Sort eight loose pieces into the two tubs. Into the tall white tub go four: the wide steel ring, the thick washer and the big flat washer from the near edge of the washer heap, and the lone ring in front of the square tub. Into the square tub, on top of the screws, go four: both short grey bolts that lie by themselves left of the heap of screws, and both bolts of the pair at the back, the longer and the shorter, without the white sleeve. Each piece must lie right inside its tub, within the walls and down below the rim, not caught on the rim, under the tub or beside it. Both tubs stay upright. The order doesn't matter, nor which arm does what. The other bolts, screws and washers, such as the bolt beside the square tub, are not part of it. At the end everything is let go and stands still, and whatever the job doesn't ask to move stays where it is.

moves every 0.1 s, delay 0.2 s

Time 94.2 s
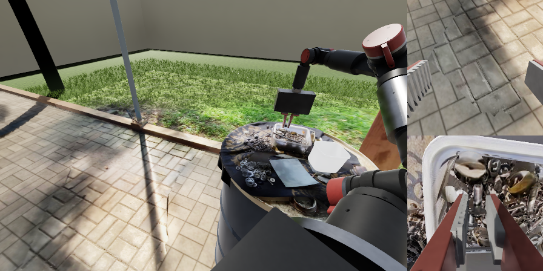C534 R593608423500600500597500475013e607525355 L339731268451567556577503564070e421642186 E460533

R500513500
R500507500500501500514
R500501500500501501512
R500500500500500500507
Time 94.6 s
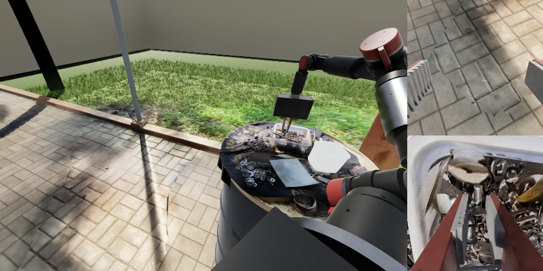C534 R593613423500600500597500475015e608526356 L339731268451567556577503564070e421642186 E460533

hold
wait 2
R500486500
R500473500
R494469501500500500506
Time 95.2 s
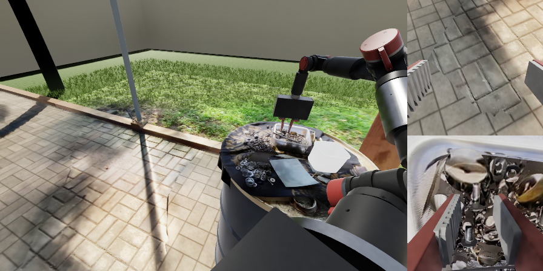C534 R594612423500600500597500474025e607526356 L339731268451567556577503564070e421642186 E460533

R488469501500500500506
R492483501
R498497501
hold
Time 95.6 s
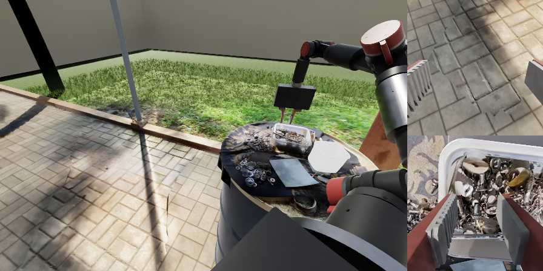C534 R591601424500600500597500474030e605523356 L339731268451567556577503564070e421642186 E460533

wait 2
R496501501500497500500e499500501
R485504504501489500500e492501504
R471510507501479499500e483502509
R459515508500472499500e476504513
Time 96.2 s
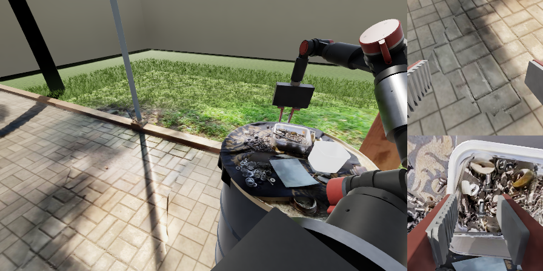C534 R589600424500600500598500478030e603522356 L339731268451567556577503564070e421642186 E460533

R453519507500468499500e472507514
R451522504500468500500e472508513
R454523501499471500500e474509512
R463520499499477500500e479509510
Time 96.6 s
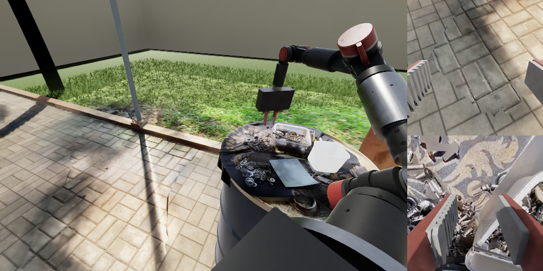C534 R572607428501600501597499522030e594524361 L339731268451567556577503564070e421642186 E460533

R477513498499486500500e487506506
R492505499499495500500e495502502
hold
hold
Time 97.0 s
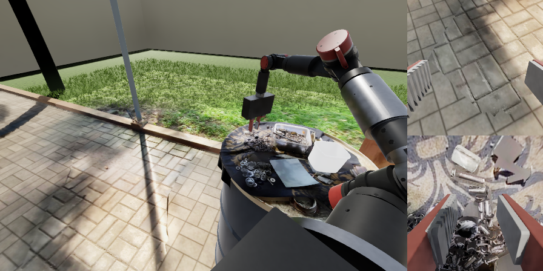C534 R558614428500600500587500550030e586527365 L339731268451567556577503564070e421642186 E460533

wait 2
R500505500500503500500
R501509500501507500500
R501510500501508500500
R501510500500508501500
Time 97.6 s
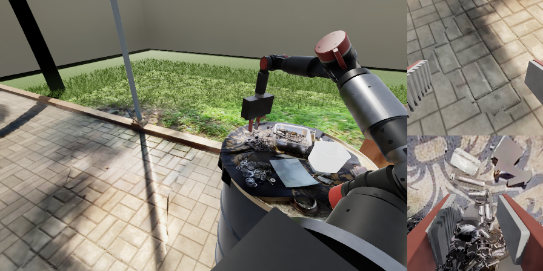C534 R562615432500600500589500546030e590528369 L342731274451567556577503563070e423642192 E460533

R501510500500504501500
R501510500
R500510500
R500510500
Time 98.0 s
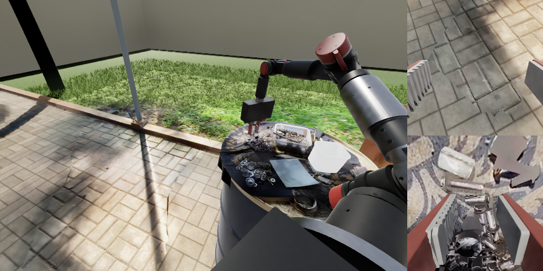C534 R563619432500600501592500539030e591529369 L342731274451567556577503563070e423642192 E460533

R500506500500500500470
R500502500500501500470
R500500500500501500480
R500500500500500500481
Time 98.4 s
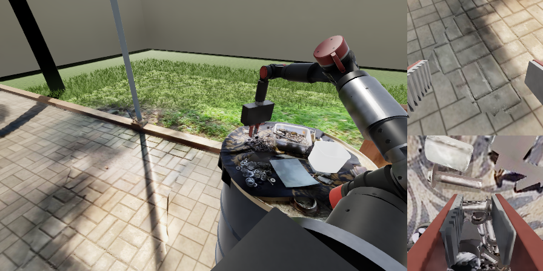C534 R563623432500600501592500539020e591530370 L342731274451567556577503563070e423642192 E460533

R500500500500500500481
R500500500500500500481
R500493500
R500486500
R505473498
R510462497
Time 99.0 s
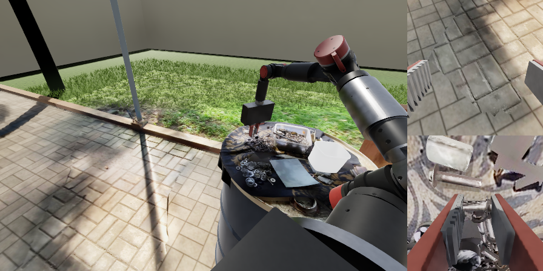C534 R563621432500600501593500538020e591529369 L342731274451567556577503563070e423642192 E460533

R505476499
R501494500
hold
hold
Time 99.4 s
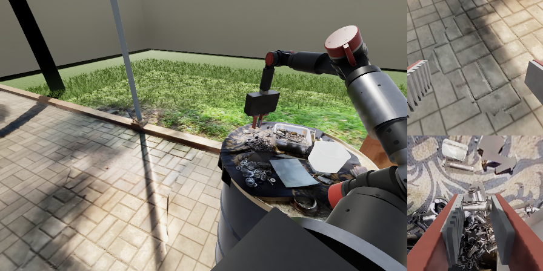C534 R565610431499600501593501537020e593525367 L342731274451567556577503563070e423642192 E460533

R515495501500504499490e507498497
R552485502501514499490e529495489
R589479497502525499490e552494478
R601484486501530500490e561500472
R587495479499527502490e555507473
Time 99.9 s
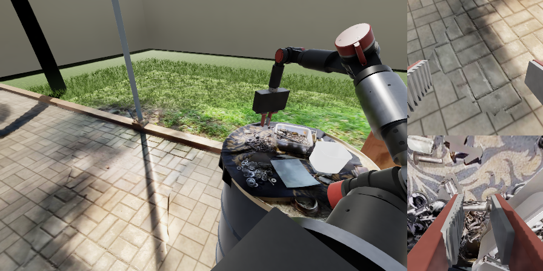C534 R580606431501600502597499524020e600524363 L342731274451567556577503563070e423642192 E460533

R553502482498517502490e535508482
R519502492499506501490e513504493
R503501498
hold
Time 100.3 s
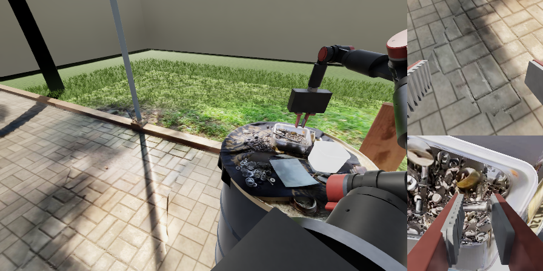C534 R612605423500600500600500491020e619526354 L342731274451567556577503563070e423642192 E460533

hold
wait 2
R500506500
R499512501
R499513501
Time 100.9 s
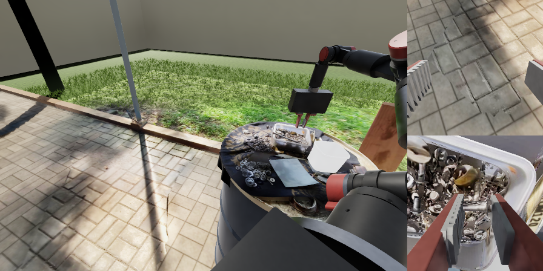C534 R607605419500600500600500492020e616526350 L339731268451567556577503564070e421642186 E460533

R500509500
R500509500
R500512500
R500513500
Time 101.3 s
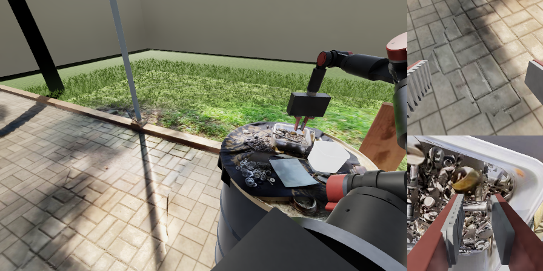C534 R607609419500600500600500492020e616527351 L339731268451567556577503564070e421642186 E460533

R500509500
R500503500500500500514
R500500500500500500512
R500500500500500500508
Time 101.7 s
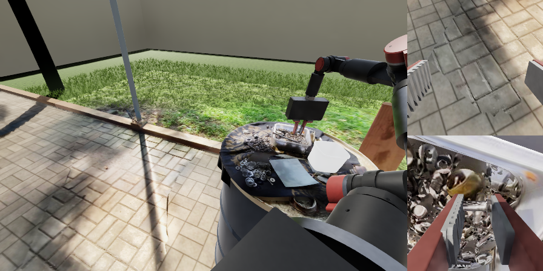C534 R607613419500600500600500492021e617529351 L339731268451567556577503564070e421642186 E460533

hold
hold
hold
R500490500
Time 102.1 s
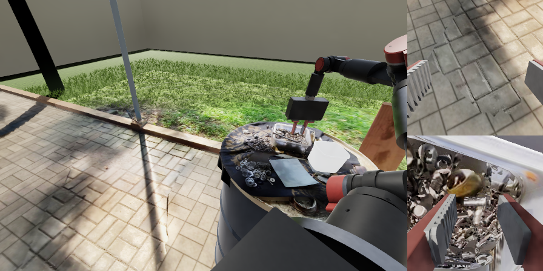C534 R607613419500600500600500492031e617528351 L339731268451567556577503564070e421642186 E460533

R500479500
R494475501500500500512
R488475502500500500512
R492486502501500500505
R498497501
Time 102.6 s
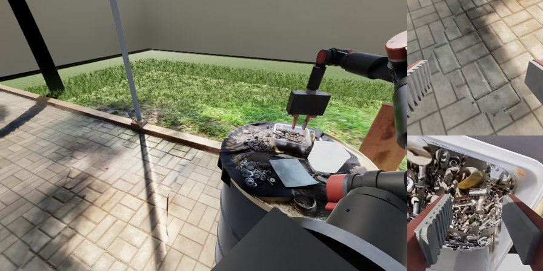C534 R605606420500600500600500492041e615526351 L339731268451567556577503564070e421642186 E460533

hold
hold
hold
R491499504500498499500e492499505
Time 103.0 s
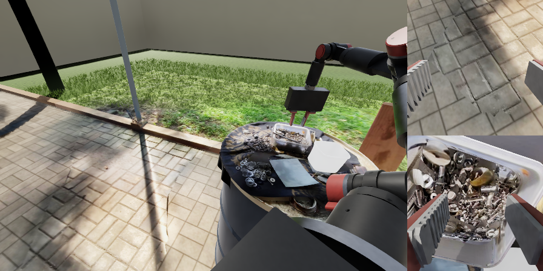C534 R603603420500600501600501492043e613525351 L339731268451567556577503564070e421642186 E460533

R467499515501493498500e475496514
R437503523502487498500e456496523
R413514522501482499500e443501528
R404526513499481500500e439510527
R415532502497483501500e447515522
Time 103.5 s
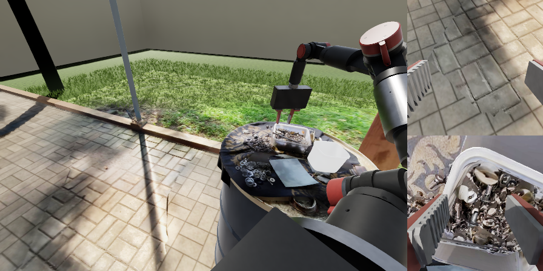C534 R585604427502600502600498505043e601524358 L339731268451567556577503564070e421642186 E460533

R445524497497489501500e466512513
R479511498499496500500e487505505
R497502500
hold
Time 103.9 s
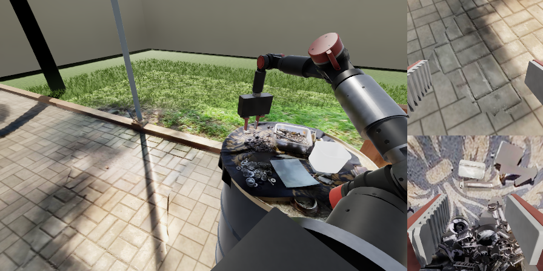C534 R558614433500600500597500525043e586528370 L342731274451567556577503563070e423642192 E460533

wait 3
R501505501500502500500
R501509503500503500500
R501510503501503500500
R501510504
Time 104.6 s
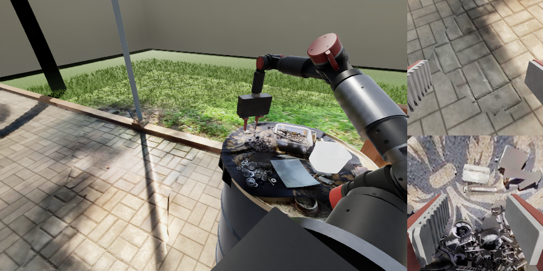C534 R559615434500600500597500524043e586529370 L342731274451567556577503563070e423642192 E460533

R501510502
R501511500
R500510500
R500510500
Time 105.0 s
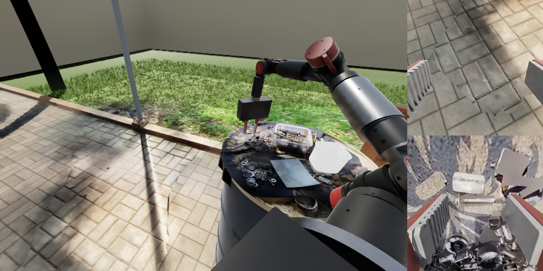C534 R559619435500600501598499522043e586531371 L342731274451567556577503563070e423642192 E460533

R500506500500501501460
R500502500500501501460
R500500500500500500467
R500500500500500500469
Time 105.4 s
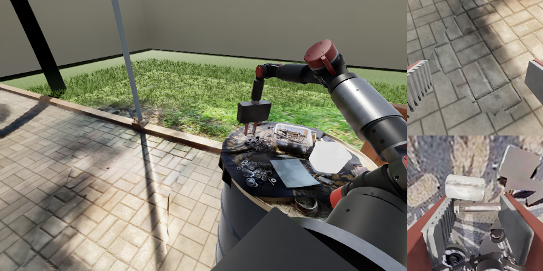C534 R560623435500600501598500521033e586532371 L342731274451567556577503563070e423642192 E460533

R500500500500500500469
R500500500500500500469
R500493500
R500486500
R504473498
R509462496
